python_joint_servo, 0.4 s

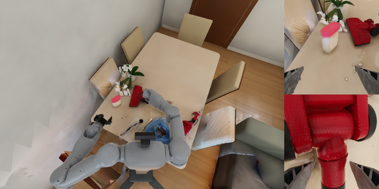R joints -18 -83 -13 -40 32 48 28, 605 -83 32, 39 -12 -91, 85 -32 40, 53. L joints 162 -30 -131 -132 -65 18 6, 352 305 169, 78 -21 -59, -25 -97 1, 83. Camera -146 38 1389, 50 -3 -86, -1 -100 2
right.servo_j([-0.309, -1.449, -0.228, -0.705, 0.552, 0.845, 0.484])
right.gripper.move(0.053)
left.servo_j([2.835, -0.516, -2.294, -2.300, -1.127, 0.319, 0.098])
left.gripper.move(0.083)

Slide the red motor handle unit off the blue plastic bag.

right.servo_j([-0.267, -1.380, -0.206, -0.866, 0.567, 0.936, 0.463])
right.gripper.move(0.054)
